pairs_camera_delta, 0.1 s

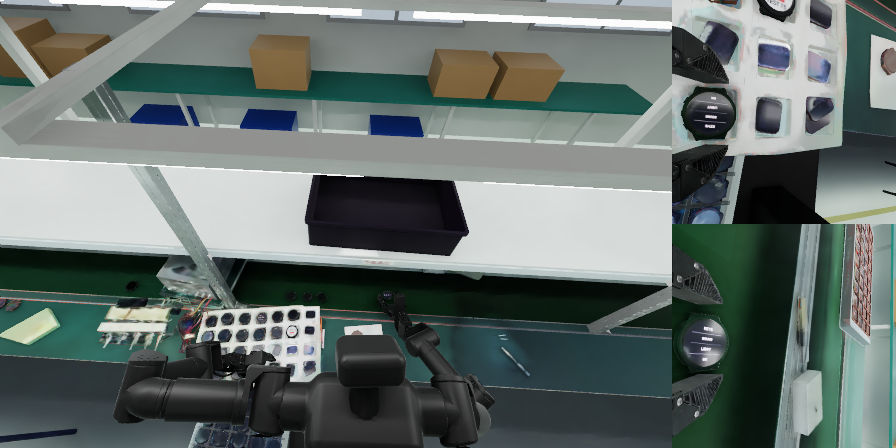R 264 360 1396, -16 -35 92, 98 -12 13, 71. L -260 598 1121, 55 49 68, 8 78 -62, 65. Camera 1310, 2 -63 -78

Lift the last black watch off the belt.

R: position x=+0 y=+0 z=+0 rotation rx=+0.0 ry=-0.1 rz=-0.1 grip=-29 | L: position x=+0 y=-3 z=-5 rotation rx=+0.0 ry=+0.2 rz=+0.3 grip=+1
